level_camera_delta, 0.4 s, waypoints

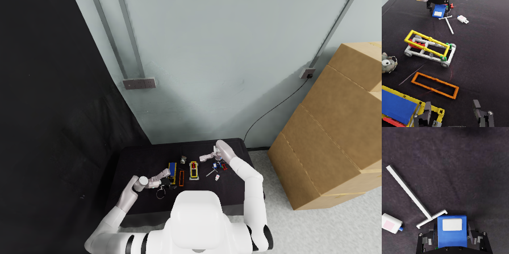R 190 1166 617, -1 100 2, -10 -2 99, 56. L -158 1086 441, 71 64 30, 39 0 -92, 71. Camera 1181, -2 74 67, 100 3 0

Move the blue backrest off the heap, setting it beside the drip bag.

R500499501500499499500 L500500500
